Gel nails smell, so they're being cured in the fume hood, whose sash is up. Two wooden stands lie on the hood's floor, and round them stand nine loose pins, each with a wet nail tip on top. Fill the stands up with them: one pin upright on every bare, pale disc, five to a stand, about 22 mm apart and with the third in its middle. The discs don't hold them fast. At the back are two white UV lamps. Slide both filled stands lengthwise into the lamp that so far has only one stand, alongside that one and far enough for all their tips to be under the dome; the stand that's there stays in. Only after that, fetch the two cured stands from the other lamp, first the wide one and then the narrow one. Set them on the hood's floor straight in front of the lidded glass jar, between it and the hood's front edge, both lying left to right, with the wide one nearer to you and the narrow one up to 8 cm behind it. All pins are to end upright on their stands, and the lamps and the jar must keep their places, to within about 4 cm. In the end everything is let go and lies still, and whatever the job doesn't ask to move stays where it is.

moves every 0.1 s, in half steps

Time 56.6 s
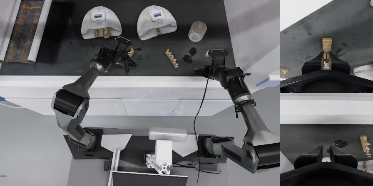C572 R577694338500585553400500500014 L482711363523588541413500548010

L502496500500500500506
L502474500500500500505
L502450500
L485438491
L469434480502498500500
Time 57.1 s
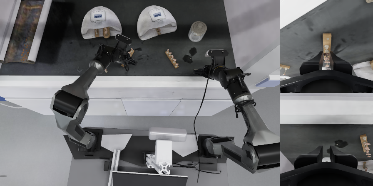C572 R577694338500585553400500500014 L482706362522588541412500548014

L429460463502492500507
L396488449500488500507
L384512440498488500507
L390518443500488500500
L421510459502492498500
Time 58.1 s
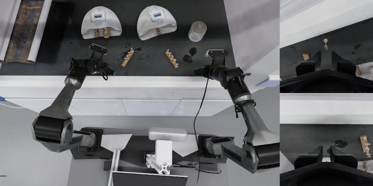C572 R577694338500585553400500500014 L456705349518588544408499540024

hold
L502534500
L500566500
L500560500
L500538502
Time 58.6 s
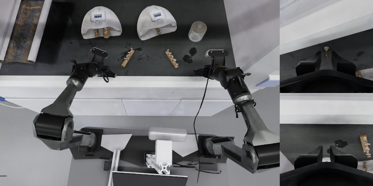C572 R577694338500585553400500500014 L457711349519588544408499540024

L500514502
L500508502
L500508500
L500508500
L500506500496498500482
L500502500498498500482
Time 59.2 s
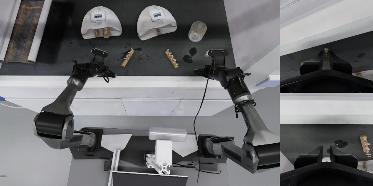C572 R577694338500585553400500500014 L456713349519588544408500540011

L500496500498498500493
L500492500
L502454500
L504418500
L549414515500506500500
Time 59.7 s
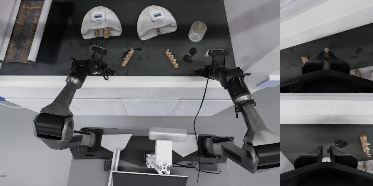C572 R577694338500585553400500500014 L457708350519588543408501539009

L592428528502514500500
L623470538502518500500
L629506542498518500500
L588538528498510502500
L545550517
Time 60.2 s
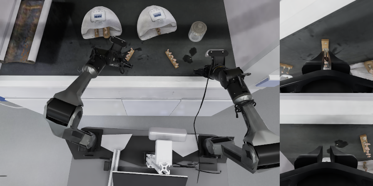C572 R577694338500585553400500500014 L478704357523589540412501548009

L513530509
L502510504
L502496500
L502492500
L502490498
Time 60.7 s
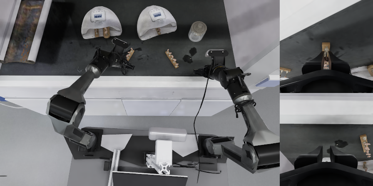C572 R577694338500585553400500500014 L479709358523589540412501548009

L500490498
L500492498
L500492500
L500490500
L500492500
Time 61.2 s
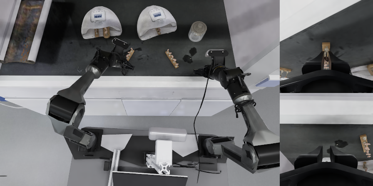C572 R577694338500585553400500500014 L479709358522588541412500548009

L500494500
hold
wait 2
L500508500
L500518500
L500516500
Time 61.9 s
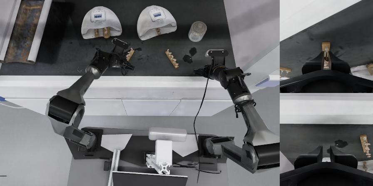C572 R577694338500585553400500500014 L479709358523588542412500548009

L500512502
L502506502500502500506
L502506500500502500506
L500478500
L500452498
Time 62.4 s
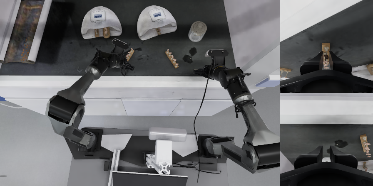C572 R577694338500585553400500500014 L479709358523588542413499549013

L473464484510500493521
L446488467521500489521
L437518464525500486522
L444530472523500488513
L467518490515500491506
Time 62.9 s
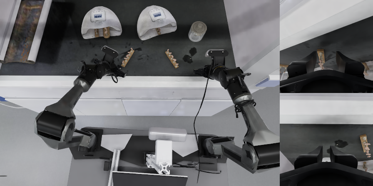C572 R577694338500585553400500500014 L471708351528581551413500549045

L484506503510498495500
L497500508
L498500506
L498502504
L498502502
